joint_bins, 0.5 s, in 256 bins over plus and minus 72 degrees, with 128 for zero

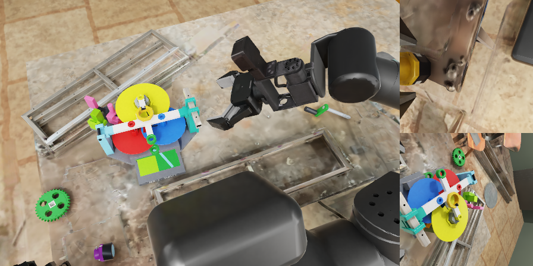R joints -70 -80 51 -137 -99 48 0, 388 -123 327, 45 69 -57, 84 -54 0, 106. L joints 88 71 53 -138 -62 -23 -55, 213 372 31, 24 10 -96, -33 95 2, 60. Camera 12 44 877, 48 -18 -86, -35 -94 0

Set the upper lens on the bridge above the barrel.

128 128 128 128 128 128 128 254 128 129 127 129 127 129 129 11
